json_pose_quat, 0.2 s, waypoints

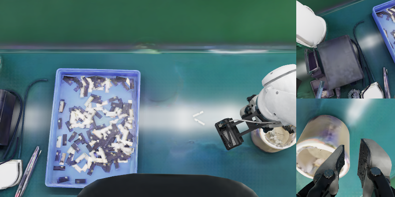R 357 -270 123, 1 1 -100, 91 42 1, 17. L 354 449 293, 76 -31 -57, -37 -93 2, 120. Camera 181 0 984, 26 0 -97, 0 -100 0
{"right": {"position": [0.357, -0.270, 0.123], "rotation": [0.002, 0.539, 0.843, 0.007], "gripper": 0.017}, "left": {"position": [0.354, 0.449, 0.293], "rotation": [0.094, 0.871, -0.165, 0.452], "gripper": 0.120}}

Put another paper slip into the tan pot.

{"right": {"position": [0.371, -0.219, 0.098], "rotation": [0.000, 0.534, 0.845, 0.000]}}
